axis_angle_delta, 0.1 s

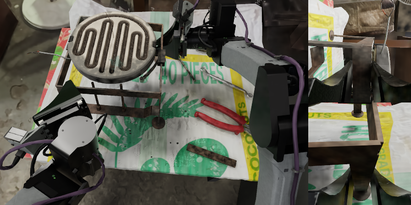R 528 -15 118, 15 98 -14, 99 -14 7, 23. L 334 193 185, 83 54 -11, 14 -2 99, 26. Camera 79 8 621, 45 -2 -89, -1 -100 2

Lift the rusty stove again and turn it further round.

right position: 0.0 0.8 2.9; rotation: 0.19 -0.91 0.38 9.0; gripper: 0.0
left position: -0.2 0.4 3.0; rotation: -0.58 -0.81 0.12 7.9; gripper: 0.0
